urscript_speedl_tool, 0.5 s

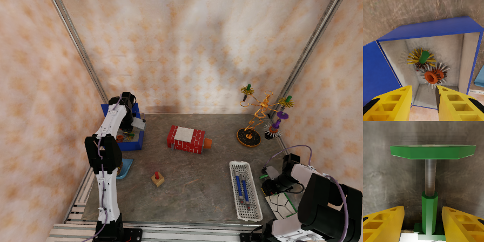R 435 805 288, -4 100 7, 97 2 25, 45. L -308 679 596, -17 96 24, -12 22 -97, 28. Camera 823, -1 72 69, 100 1 0

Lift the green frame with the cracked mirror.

speedl(in_tool([0.002, 0.001, -0.001, 0.00, 0.00, 0.00]), a=5) # right
rq_move(130) # right
speedl(in_tool([0.000, -0.002, 0.000, 0.00, 0.00, 0.00]), a=5) # left
rq_move(178) # left
